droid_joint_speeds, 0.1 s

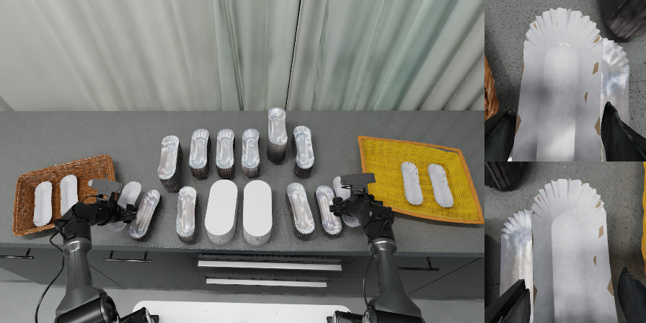R joints -10 74 -53 12 39 -17, 329 -322 110, 57 0 -82, 7 -100 4, 63. L joints 25 79 -57 -29 50 48, 319 359 106, 57 -13 -81, -20 -98 2, 63. Camera -106 -21 986, 56 2 -83, 0 -100 -2

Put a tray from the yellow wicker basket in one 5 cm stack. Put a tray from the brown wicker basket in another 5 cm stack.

[0.45, -0.01, 0.09, -0.40, -0.14, 0.70, 0.42, -0.30, -0.11, 0.18, 0.10, -0.21, -0.31, 0.41]
